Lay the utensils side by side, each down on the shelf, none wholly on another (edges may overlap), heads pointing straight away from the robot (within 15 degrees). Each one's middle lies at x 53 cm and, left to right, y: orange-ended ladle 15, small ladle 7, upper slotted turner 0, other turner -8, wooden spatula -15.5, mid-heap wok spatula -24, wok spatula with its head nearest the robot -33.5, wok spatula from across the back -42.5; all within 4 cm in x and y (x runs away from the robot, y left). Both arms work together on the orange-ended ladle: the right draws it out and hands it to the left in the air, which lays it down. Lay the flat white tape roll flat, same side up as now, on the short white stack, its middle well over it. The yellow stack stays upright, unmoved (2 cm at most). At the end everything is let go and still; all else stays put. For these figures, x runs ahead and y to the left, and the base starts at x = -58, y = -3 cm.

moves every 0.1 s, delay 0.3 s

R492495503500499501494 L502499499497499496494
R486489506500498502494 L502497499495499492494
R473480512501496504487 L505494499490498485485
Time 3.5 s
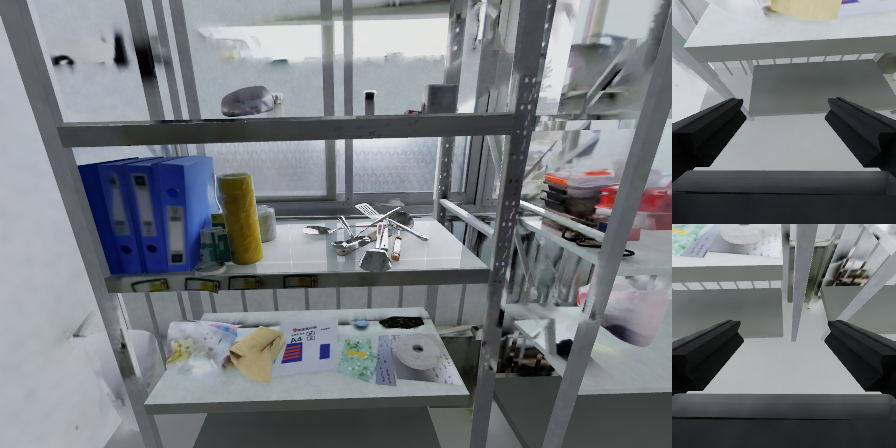C519 R606702372502566575600499497080e603647237 L398705377501568574600502497079e388647243 E500521

R463473516502495506491 L507493497486497480490
R455468519502494507483 L514482498487500478486
R452466519502493507490 L520474497488503478495
R451465519502493507484 L527463496492507480500
R452465518502493506492 L533456495496509481500
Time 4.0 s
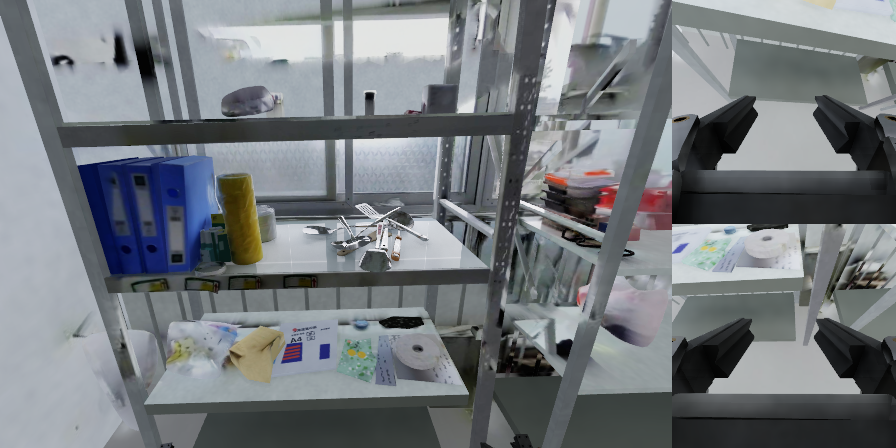C519 R592693377492565576600507504062e601647241 L403703374517578561597478501060e380644252 E500521

R452463516502493506489 L535451493498511482500
R453462513502493506495 L534449492499512482500
R453460509502492505493 L531447490501512484500
R453459507502491505500 L528446488502513485500
R454458505502491504500 L524446485504514486500
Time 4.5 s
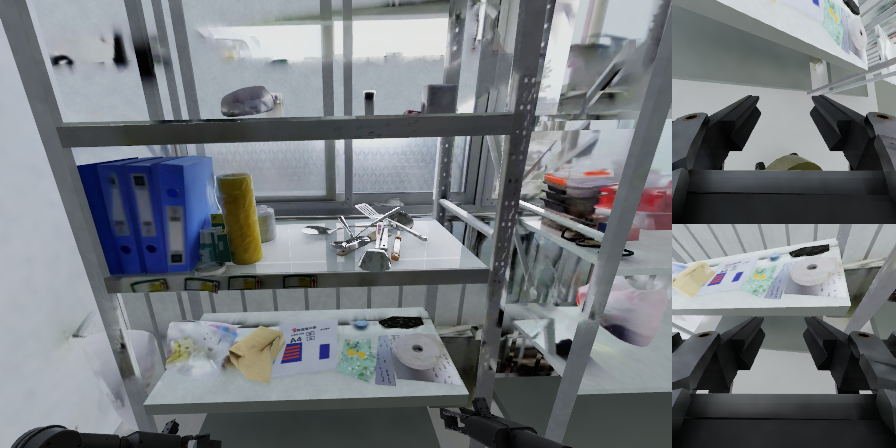C519 R565675386474560576597519518041e595645254 L419683370553572544583445491054e367637263 E500521

R455457502502491504500 L520444483505514488500
R455457500503491504500 L518443480507515489500
R455457499503490503500 L516442479508515489500
R456457495503490502500 L514444477508515489500
R458456492503490502500 L513445476509516490500
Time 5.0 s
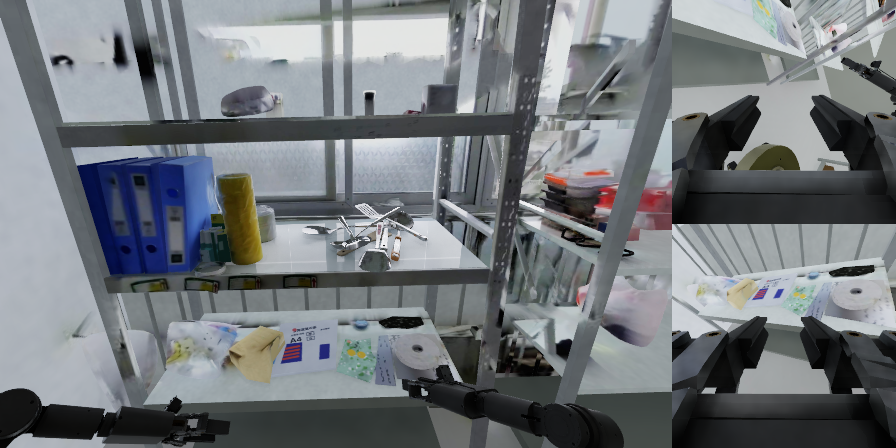C519 R540654389457554572590526534036e589641266 L433655361579553530561427468054e361632269 E500521

R459457488503489502500 L509446473512517491500
R459457485503489501500 L504448469513517491500
R460457482503489500500 L499452465515517492500
R461456480504489500500e493482523 L496454462517518493500
R462458477504488499500e496481523 L493456458518519494500
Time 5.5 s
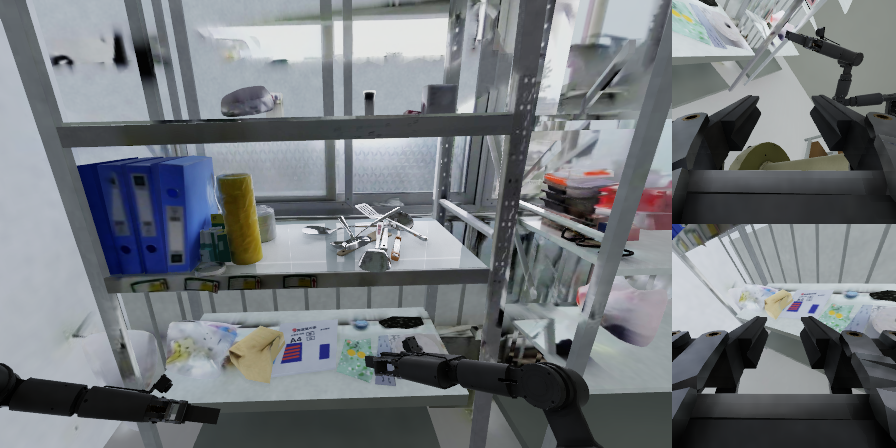C519 R516631385441547565580528553036e583634277 L440626346594533510532427440054e359627275 E500521

R464460475504488498500 L490456456520519494500
R465461471505488497500 L489461459519517495500
R466462467505487496500 L490464462517516495500
R469463463505487495500e496474523 L493474473512512496500
R470464461506487495500e499472524 L495482483508507498500
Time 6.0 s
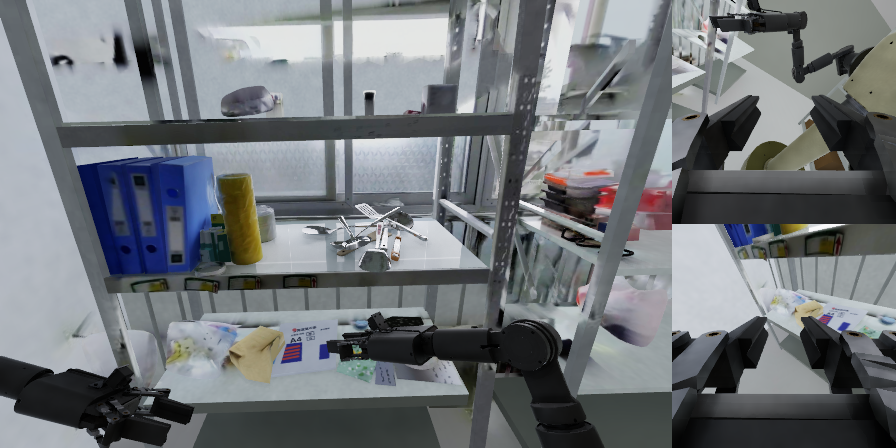C519 R496611375429544555568523570036e578626287 L438605327597522487501446416054e357623279 E500521

R474469463506488495500 L497491492504503499500
R477472466506489495500 L499497498
R483479475504492496500
R489486484503495497500e505480514
R496494493e510488511
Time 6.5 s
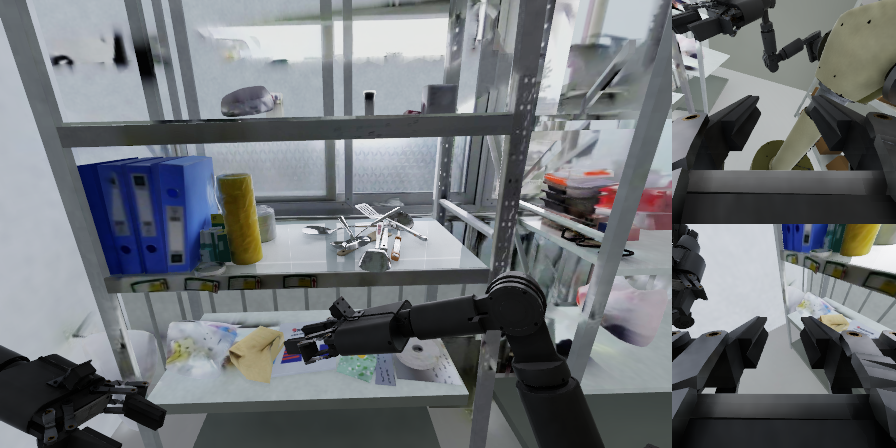C519 R476591354420545539548510587036e574613298 L434593314594519472481464409054e356619283 E500521

R502498501
R503501502
R503501502
R503501502
R503501502
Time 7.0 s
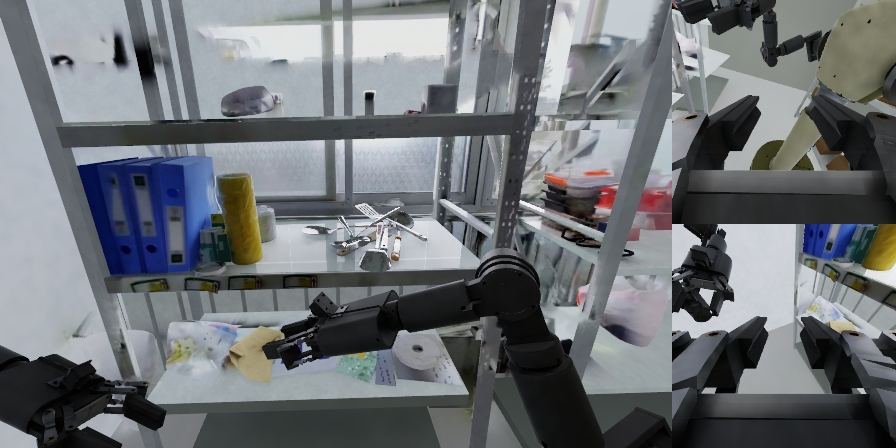C519 R471585346418546534541505591036e573606302 L434593314594519472481464409054e356619283 E500521

R502501501
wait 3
B504503501
B508506502
B512508503
B515510503
B516511503
B516511503
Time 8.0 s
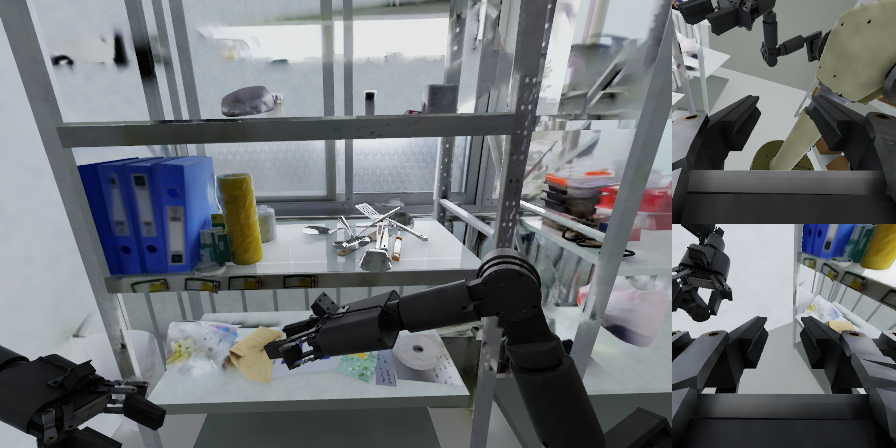C519 R471586347419547535542505591036e573606302 L434593314594519473481464409054e355619283 E500521

B516511503
B516511503
B516511503
B516511503
B517511503
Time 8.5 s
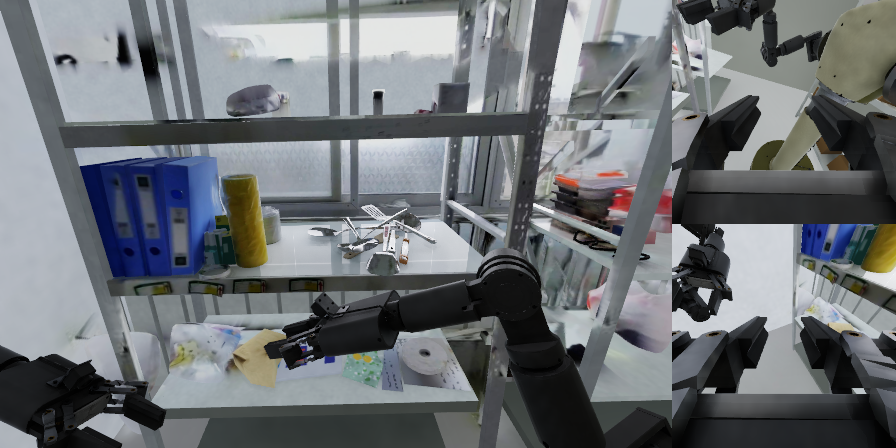C519 R472586346418547534541505591036e575606303 L435593312595519474482464408054e357619281 E500521

B517511503
B517511504
B516511503
B516511503
B516511503
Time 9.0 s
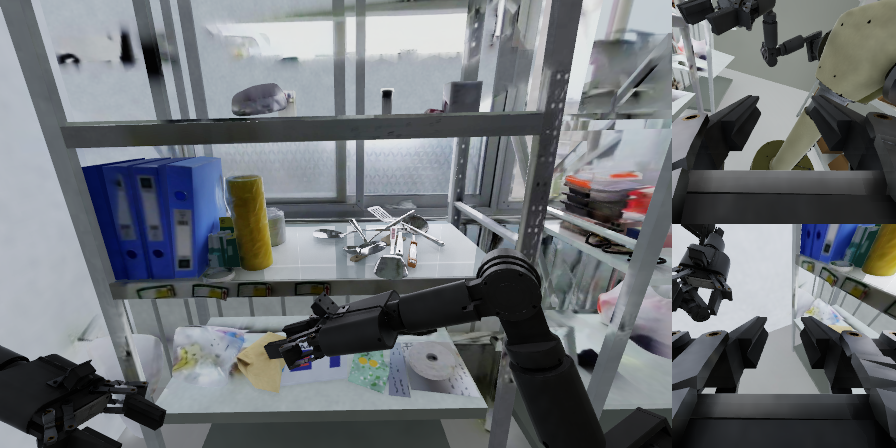C519 R471584347419547535542505591036e574604301 L434591313594519473481464409054e356617282 E500521

B516511503
B516511503
B516511504
B516511503
B516511503
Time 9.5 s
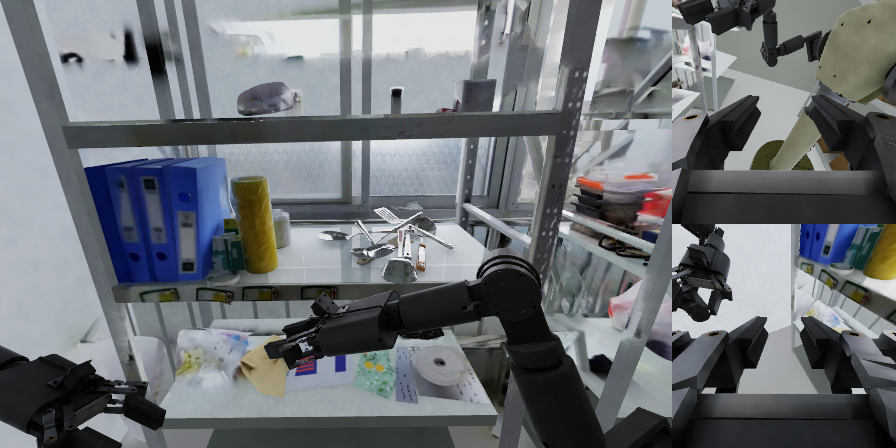C519 R475585350419547534541505591036e577606306 L437593317594519473481464409054e359619286 E500521

B516511503
B516511503
B516511503
B516511503
B516511504
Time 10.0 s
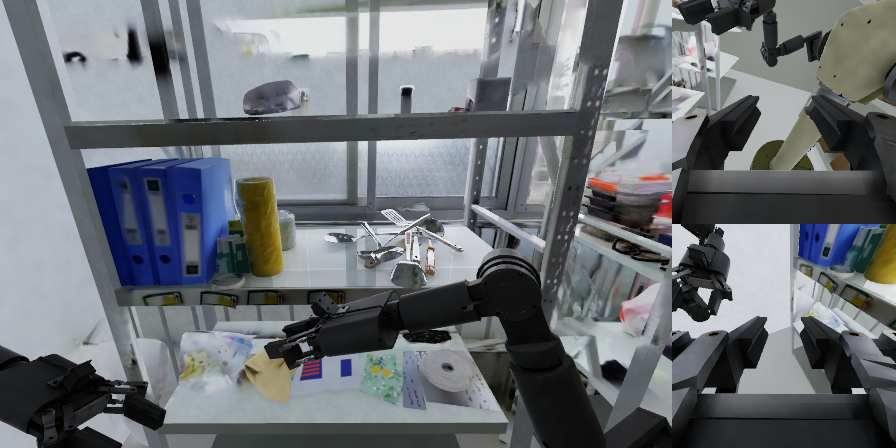C519 R476582350418547534541505591036e578602305 L438589316594519473481464409054e360615285 E500521

B517511503
B517511503
B517511503
B516511503
B516511504
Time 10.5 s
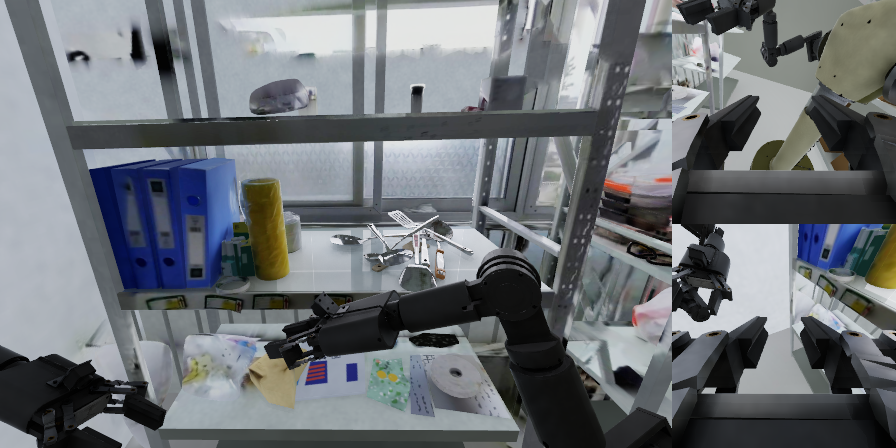C520 R472586349419547534541505591036e575606305 L435593316594519473481464409054e357619284 E500521

B516511503
B516511503
B516511503
B516511503
B516511503
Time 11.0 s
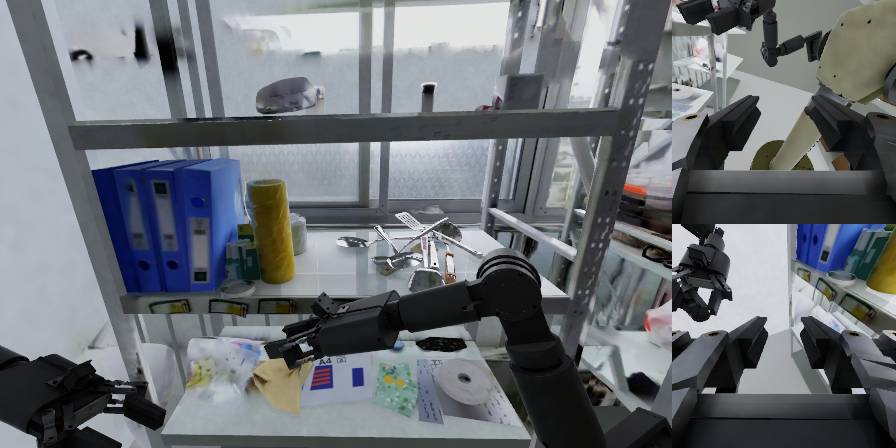C519 R474581344418547534541505591036e577602300 L437589310594519474482464409054e359614278 E500521

B516511503
B516510503
B516510504
B516511504
B517511503
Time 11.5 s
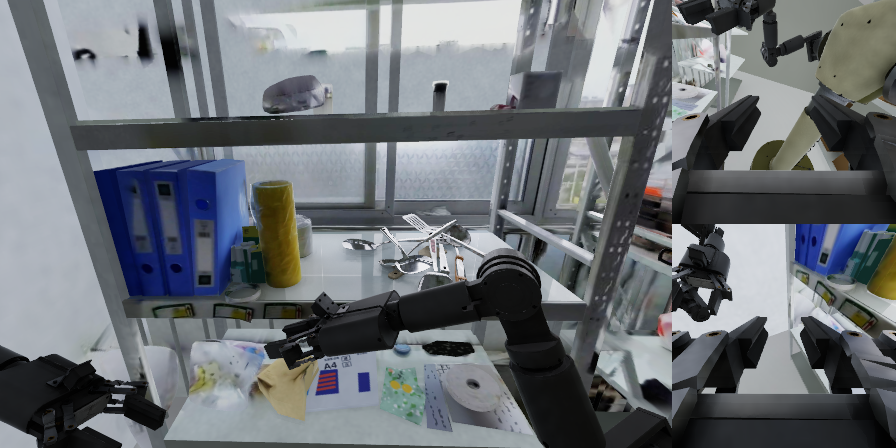C518 R474584350419547534542505591036e577605305 L437592316594519473481464409054e359617285 E500521

B517511503
B517511503
B516511503
B516511503
B516511503
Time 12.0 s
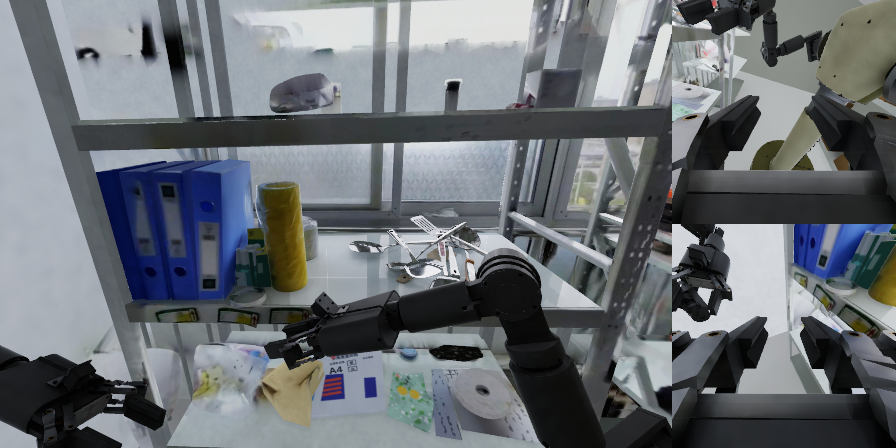C519 R473586344419547535542505591036e575606299 L435594311594519472481464409054e357619281 E500521

B516511503
B516511503
B516511503
B516511503
B516511503
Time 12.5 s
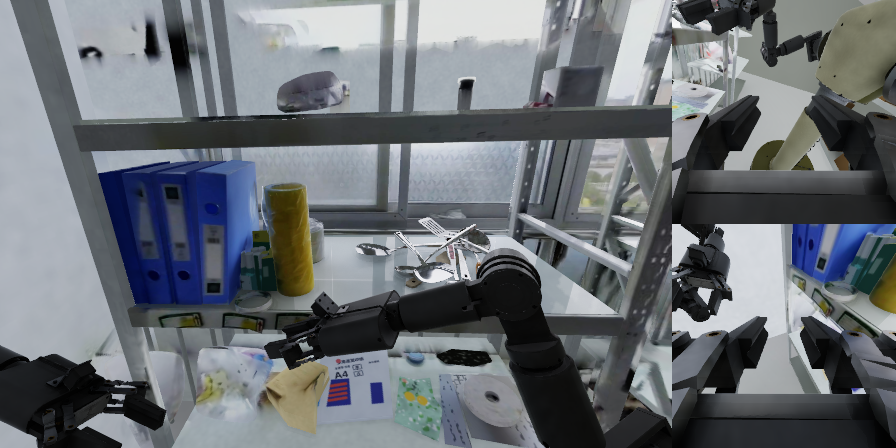C519 R473585349418547534541505591036e575606305 L436593315594519474482464408054e357618284 E500521

B517511503
B517511503
B517511503
B516511503
B516511503
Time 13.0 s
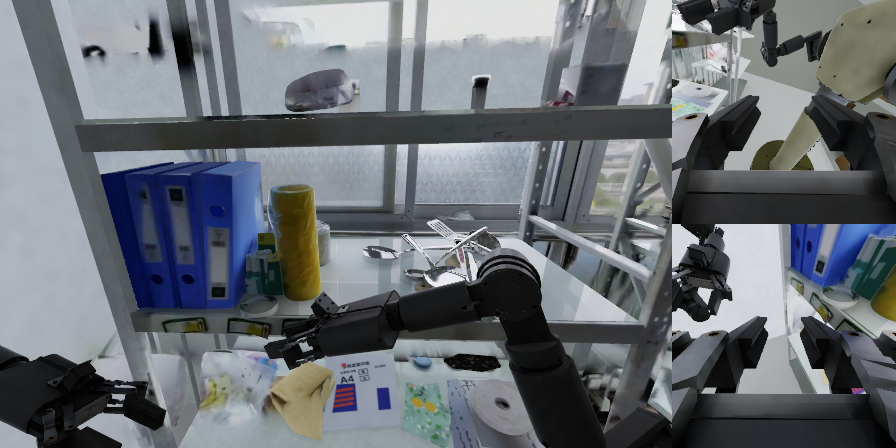C519 R475587347419547535542505591036e577608301 L437595313594519472481464409054e359621283 E500521

B516511503
B516511504
B516511503
B516511503
B516510503
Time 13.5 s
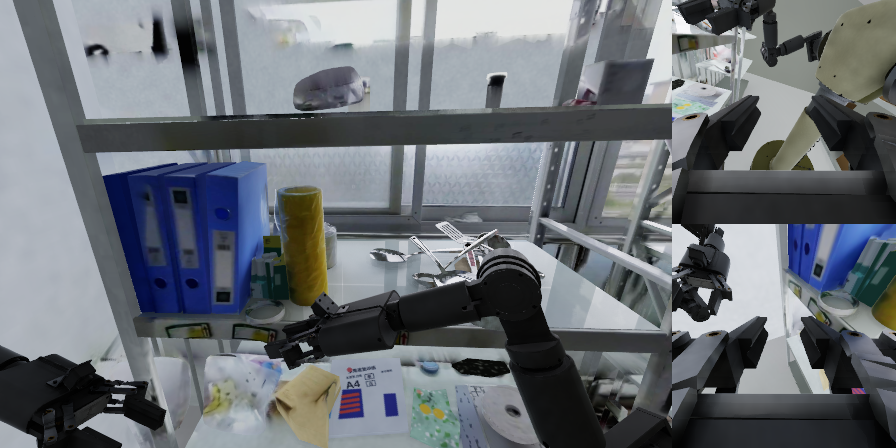C519 R472586349419547535542505590036e574606304 L435593316594519472480464409054e356619286 E500521

B516510503
B516510503
B516511503
B517511503
B517511504
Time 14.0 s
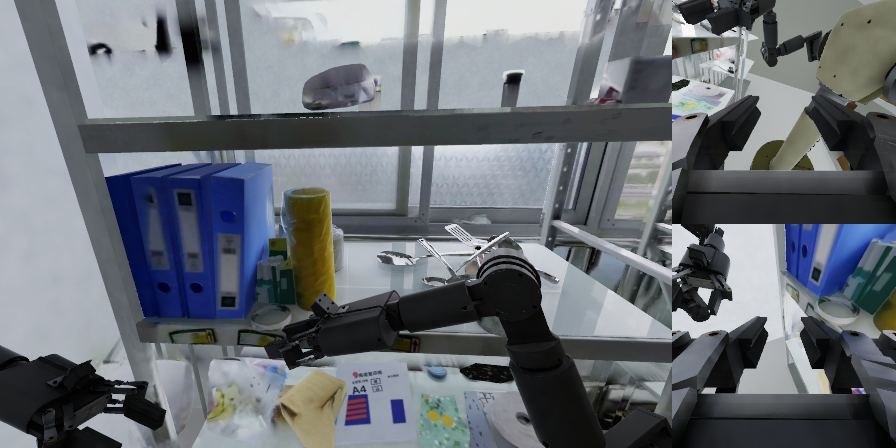C519 R476589347419547535543505590036e578609301 L438596314594519472480464409054e360622284 E500521

B517511504
B516511503
B516511503
B516511503
B516511503
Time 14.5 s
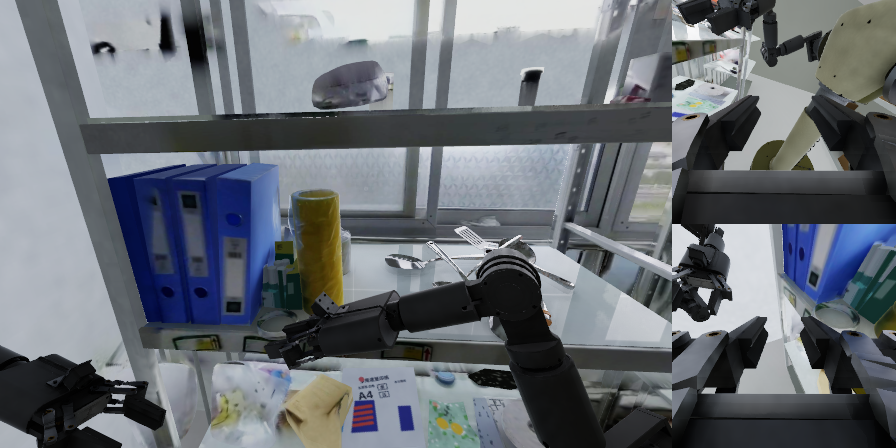C519 R473585348418547534541505591036e576606303 L436593314594519473481464409054e358618283 E500521

B516511503
B516511503
B516511503
B517511503
B517511503
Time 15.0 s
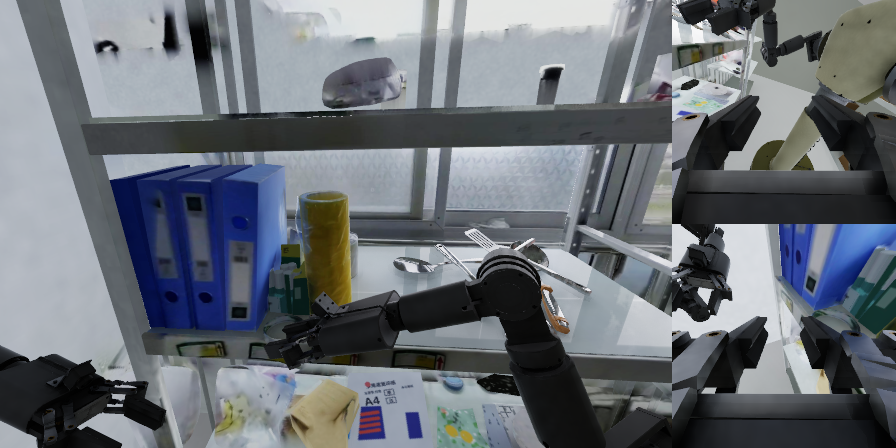C519 R473584350418547534541505591036e575605305 L436592316594519473481464409054e357618285 E500521

B517511503
B516511503
B516511503
B516511503
B516511504
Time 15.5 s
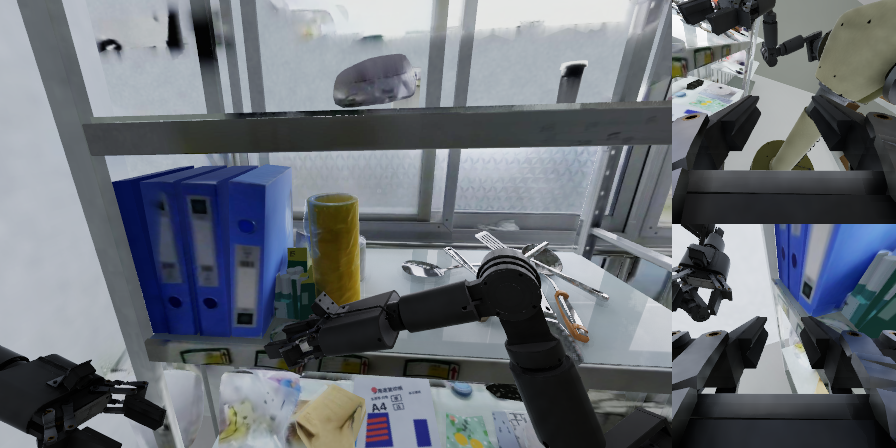C519 R473585348418547534541505591036e576605304 L436593314594519473482464409054e358618283 E500521

B516511504
B516511503
B512508502
B508505501
hold
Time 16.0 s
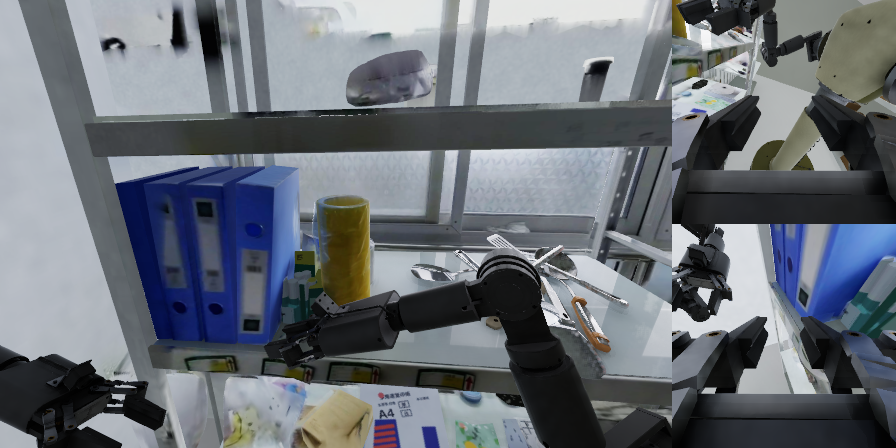C519 R473585346418547534541505591036e576605302 L436593313594519473482464409054e358618281 E500521

hold
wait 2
R503501502500503499500
R507502503500506498500
R511503504501510497500
R514504506502513497500e510493506
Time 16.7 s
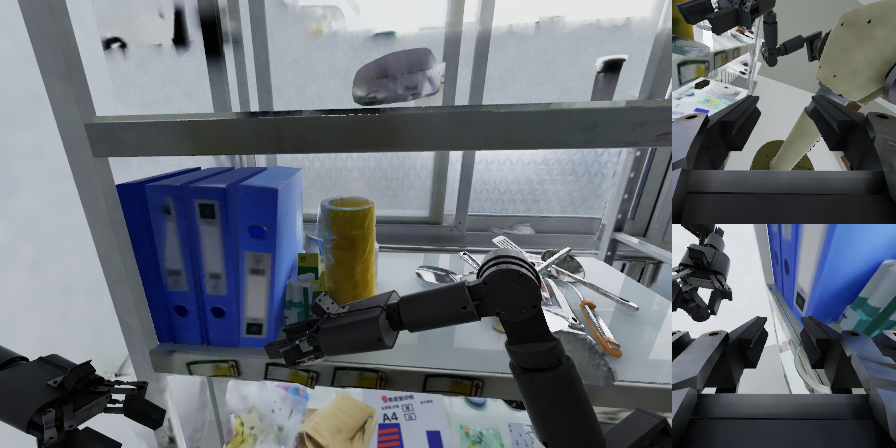C518 R473584350419547535542505591036e575604305 L436591317594519473481464409054e357617286 E500521

R512504505502511497500e513491508
R509503504502508497500
R504501502501504499500
hold
hold
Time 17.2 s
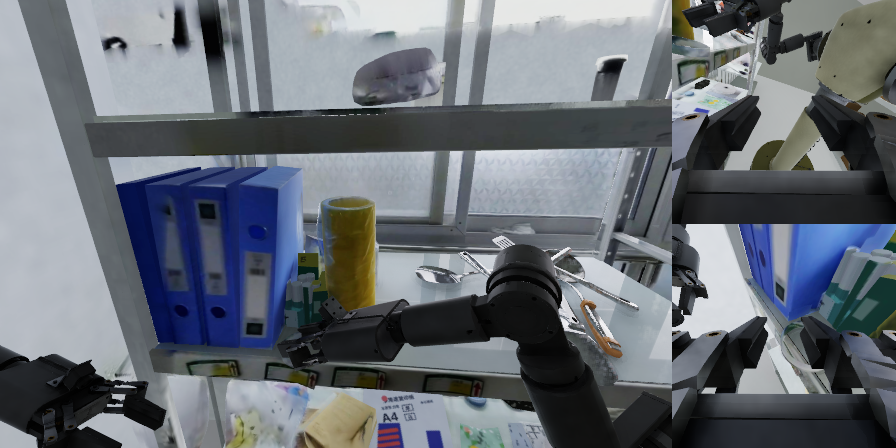C518 R479586353429550550559502581036e578602307 L436591317594519473481464409054e357617286 E500521

hold
R492505501
R484510502
R485512501501500499500
R489513501e507498503
R493512501e513498504
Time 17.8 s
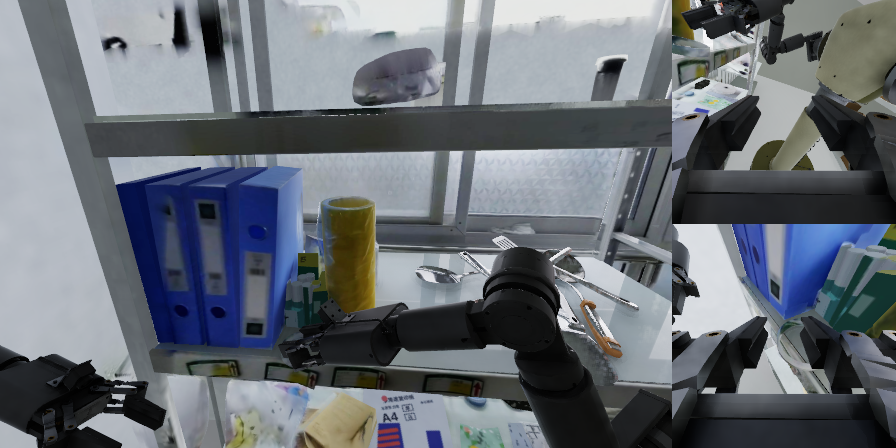C518 R478587353431550552561501579036e578602307 L436591317594519473481464409054e357617286 E500521

R498512503
R499512502
R499512501
R499506501500500500465e509498503
R499501500500500500465e509494506
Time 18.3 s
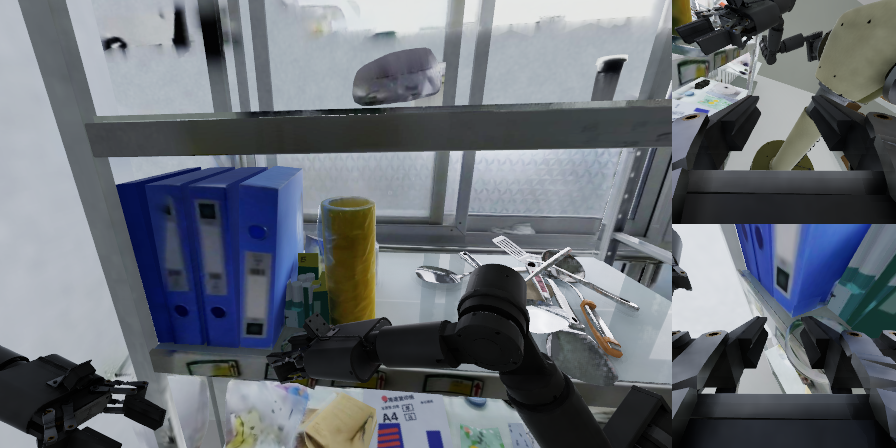C518 R473593354431550552560500580036e579602307 L436591317594519473481464409054e357617286 E500521

R500499501500499500476
hold
R501495498
R501489495
R500482494
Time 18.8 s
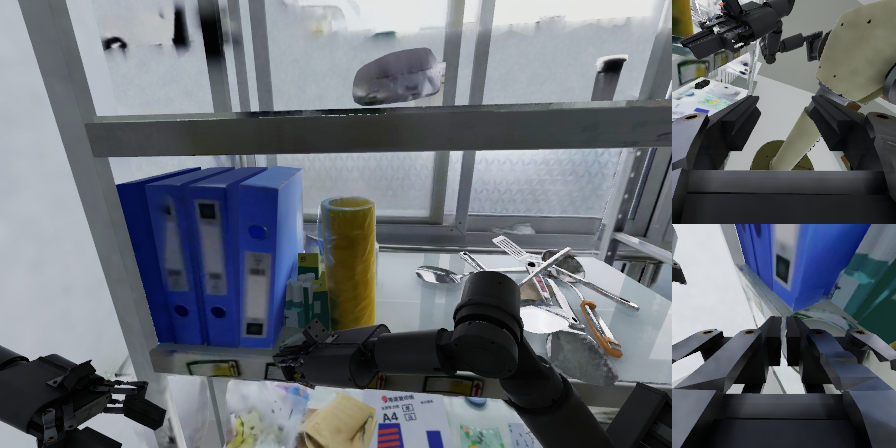C518 R473596354431550552560500580005e582602307 L436591317594519473481464409054e357617286 E500521

R500479492
R500482493e500481509
R500485495e504481509
R500492498
R500498499
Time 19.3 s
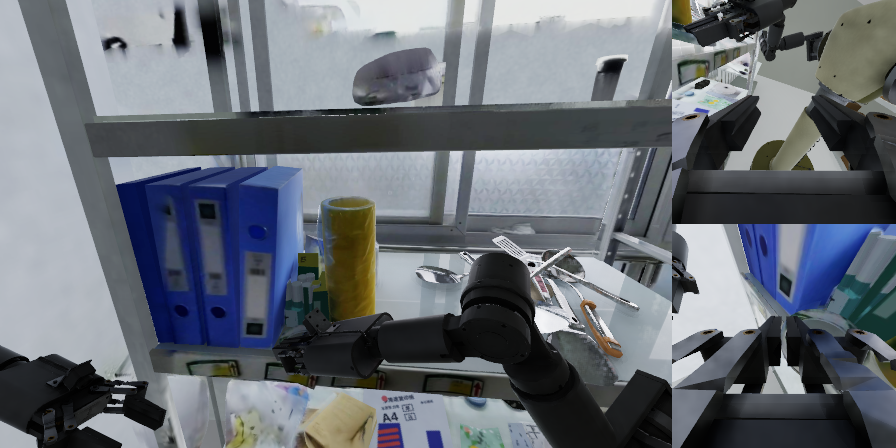C518 R474589352431550552560500580005e580598309 L436591317594519473481464409054e357617286 E500521

hold
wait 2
R504493494496498500496
R508486487493496499496
R517476478488493498496
R523470471484490497496
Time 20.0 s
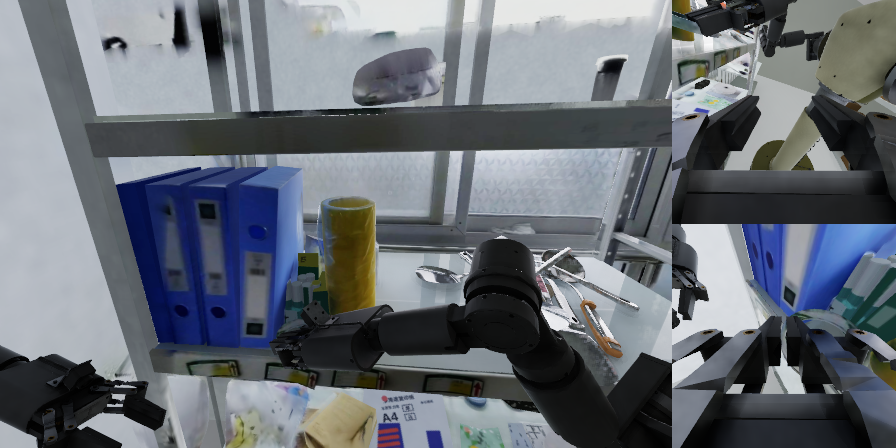C518 R474585350431551551559501580005e581592312 L436591317594519473481464409054e357617286 E500521

R536475480488489499496e521477511
R546484491494490501496e536493508
R557495504498493503496
R561500510501493505496
R559503517502494505496
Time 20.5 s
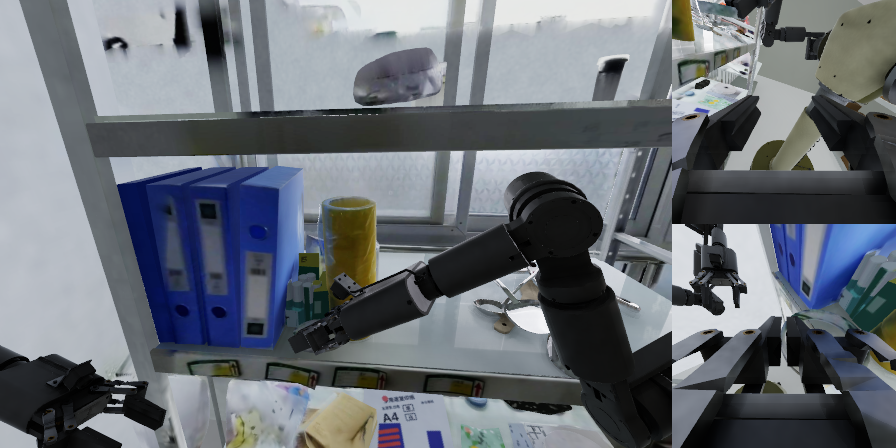C518 R486574339426561528546517587005e586583316 L436591316594519473481464409054e357617286 E500521

R555501520503496504496
R547498528505498503496
R540495535507498503496
R530491544508500502496
R522488550510502501496
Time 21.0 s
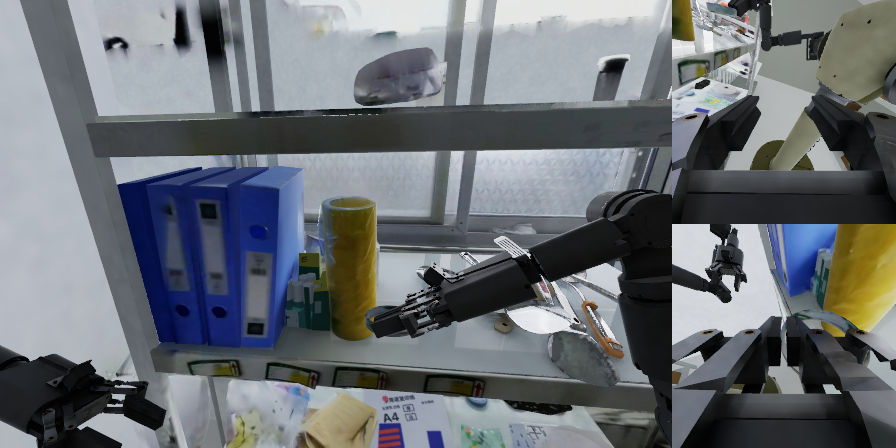C518 R516573346419554522535515592005e609590314 L436591317594519473481464409054e357617286 E500521

R515485555512504500496
R511483559512504500496
R502485559510505500496
R495487556508506501496
R484490552504507500496
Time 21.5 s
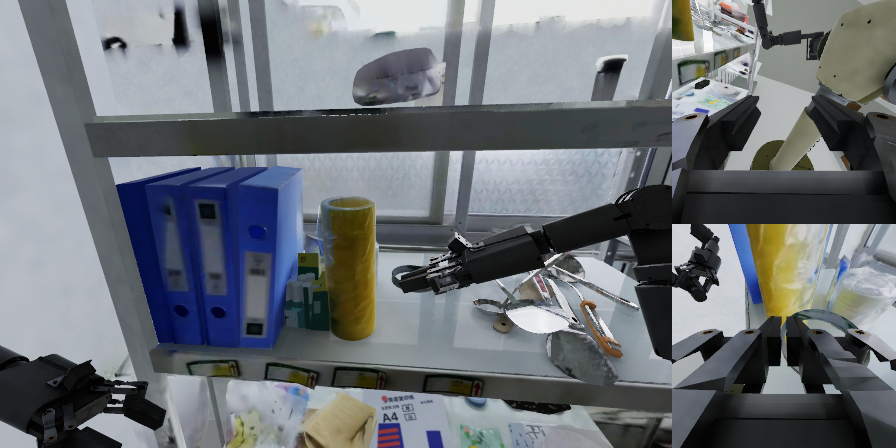C518 R529568372419548533537498593005e615588313 L436591317594519473481464409054e357617286 E500521

R477492550500508500496
R466493546497508500496
R458496543494509500496
R455496538494509501496
R457497535494508501496
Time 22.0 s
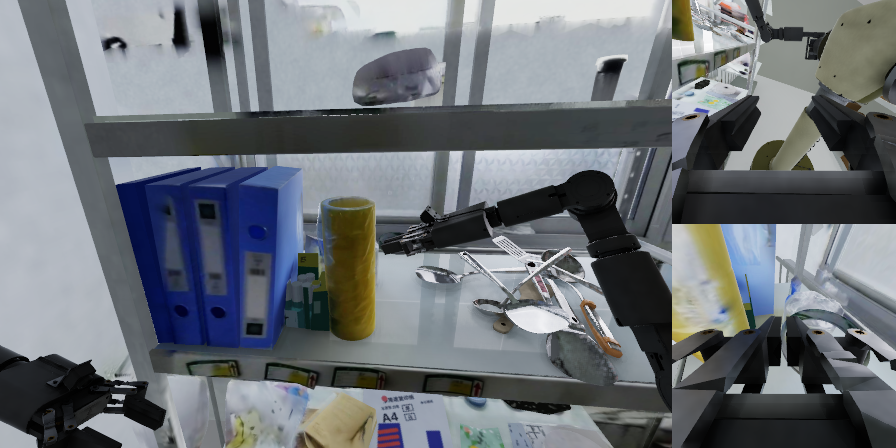C518 R524563401424545547548491587005e605577317 L436591317594519473481464409054e357617286 E500521

R469498525495505500496
R478496515497504500496
R489496507
R497498502
hold
